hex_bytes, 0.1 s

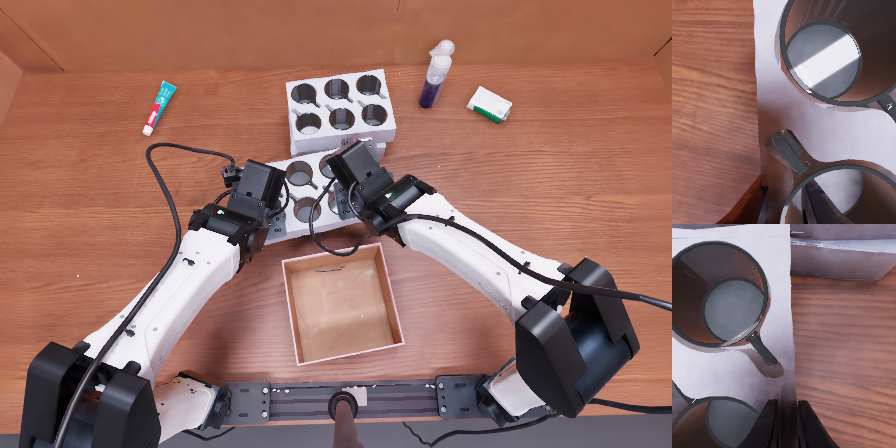R 41 683 310, -12 84 52, 98 1 21, 8. L -148 696 257, -11 90 43, 98 2 20, 15. Camera 795, 0 94 33, 100 0 0

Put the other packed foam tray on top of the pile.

811812804800800800E7A8008008007FA8017FCFF9
